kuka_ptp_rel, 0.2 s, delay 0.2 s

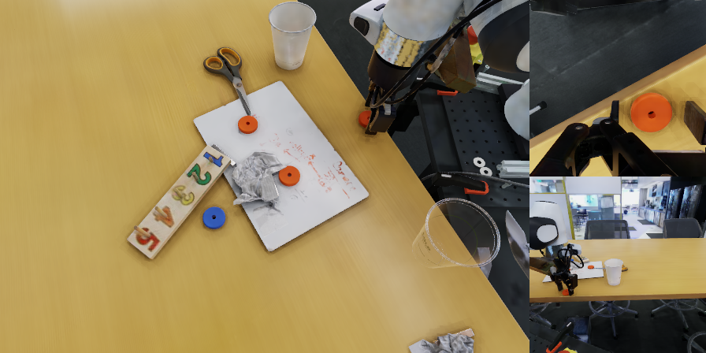R joints -7 2 10 -167 -3 169 12, 336 22 14, 0 1 -100, 10 99 1, 62. Camera 520 427 544, 3 -45 -89, -100 -4 -1

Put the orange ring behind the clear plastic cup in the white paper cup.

PTP_REL {A1 0.03, A2 -0.07, A3 0.01, A4 -0.08, A5 -0.09, A6 0.10, A7 0.08}
GRIP(21.7)
